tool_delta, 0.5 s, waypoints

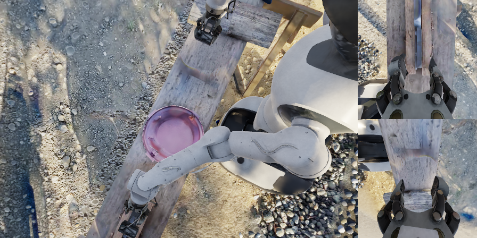R 117 878 541, -14 96 -26, -89 0 45, 72. L -190 995 -218, -27 76 -59, -91 -1 41, 55. Camera 1106, 0 98 20, 100 0 0

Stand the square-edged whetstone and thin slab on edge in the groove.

R500500500500500500501 L495500467500499501501
